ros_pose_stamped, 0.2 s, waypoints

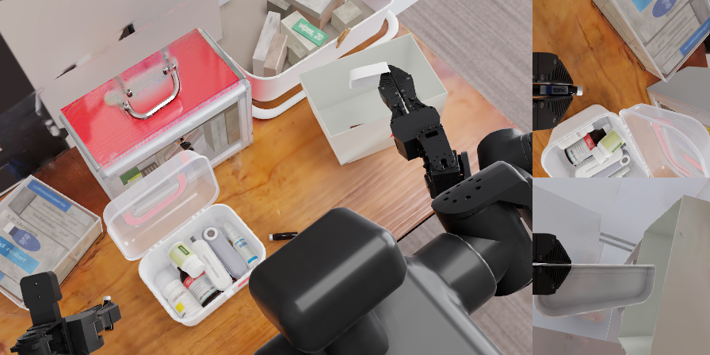R 340 -423 314, 87 -43 -24, 36 89 -28, 2. L 343 226 170, 29 -35 -89, -47 -87 19, 15. Camera -32 158 1305, 32 -25 -91, -62 -79 0
right_pose: {position: {x: 0.3401, y: -0.4231, z: 0.3142}, orientation: {x: 0.067, y: 0.783, z: -0.226, w: 0.575}}
right_gripper: {position: 0.0023}
left_pose: {position: {x: 0.3425, y: 0.2264, z: 0.1696}, orientation: {x: 0.947, y: -0.218, z: 0.188, w: 0.141}}
left_gripper: {position: 0.0150}

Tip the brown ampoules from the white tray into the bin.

right_pose: {position: {x: 0.3598, y: -0.4280, z: 0.3436}, orientation: {x: 0.117, y: 0.807, z: -0.201, w: 0.542}}
right_gripper: {position: 0.0000}
left_pose: {position: {x: 0.3426, y: 0.2263, z: 0.1697}, orientation: {x: 0.947, y: -0.218, z: 0.188, w: 0.141}}
left_gripper: {position: 0.0004}
